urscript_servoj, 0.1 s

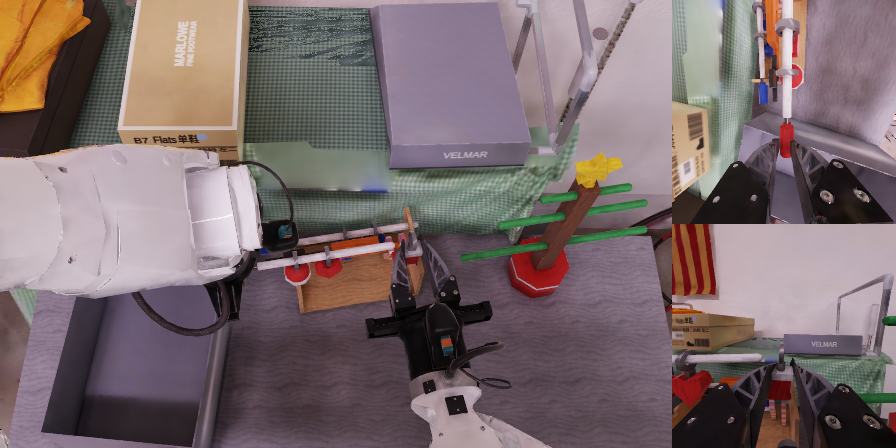R joints -94 -44 36 -122 22 -8 -50, 397 -86 35, 98 17 0, 17 -98 0, 25. L joints -59 -76 68 -123 -101 31 -11, 364 135 62, 21 4 -98, -96 -18 -21, 16. Camera 24 3 876, 44 0 -90, 1 -100 0
servoj([-1.6329, -0.7663, 0.6302, -2.1281, 0.3804, -0.1476, -0.8763]) # right
rq_move(183) # right
servoj([-1.0323, -1.3342, 1.1859, -2.1384, -1.7659, 0.5330, -0.1891]) # left
rq_move(209) # left

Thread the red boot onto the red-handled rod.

servoj([-1.6339, -0.7664, 0.6283, -2.1281, 0.3796, -0.1475, -0.8771]) # right
rq_move(255) # right
servoj([-1.0305, -1.3390, 1.1789, -2.1333, -1.7718, 0.5368, -0.1908]) # left
rq_move(255) # left
